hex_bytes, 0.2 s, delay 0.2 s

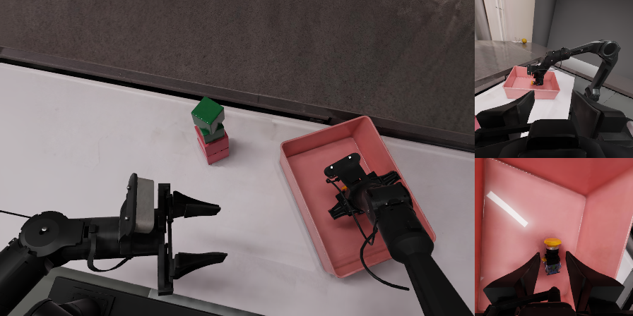R 279 690 177, 16 93 33, 83 -31 47, 46. L -33 462 57, 96 27 8, 15 -24 -96, 69. Camera 754, 0 94 35, 100 0 0

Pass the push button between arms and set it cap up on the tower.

7F27FD80E800800800955800800800800800800519
